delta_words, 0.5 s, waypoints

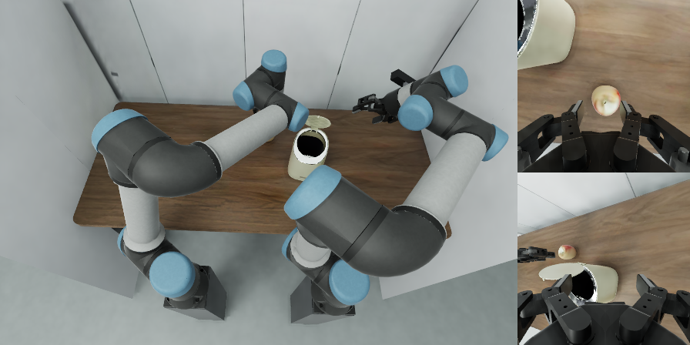R 359 739 643, -44 84 33, 87 48 -7, 85. L 55 864 721, 1 100 4, -100 1 -8, 50. Camera 1010, 1 87 50, 100 -1 0

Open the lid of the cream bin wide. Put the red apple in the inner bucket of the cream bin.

R left 1 down 1 away 2 tipaway 0 L left 11 down 33 away 37 tipnear 3 cw 6 open 27
